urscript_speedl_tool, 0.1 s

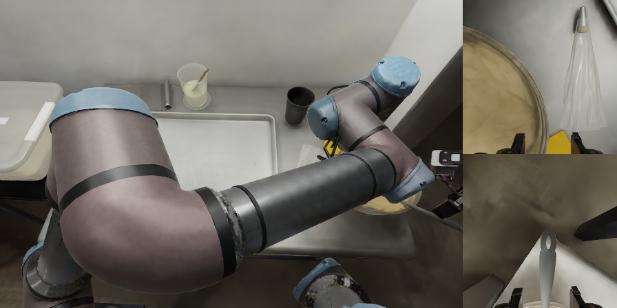R 485 542 192, 5 100 -7, -86 1 -51, 48. L 319 601 392, 10 98 15, -80 -1 60, 48. Camera 752, -1 85 53, 100 1 0

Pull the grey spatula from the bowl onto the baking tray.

speedl(in_tool([0.002, 0.001, 0.029, -0.03, -0.01, 0.00]), a=5) # right
rq_move(149) # right
speedl(in_tool([0.003, 0.002, 0.024, 0.05, 0.02, -0.03]), a=5) # left
rq_move(169) # left
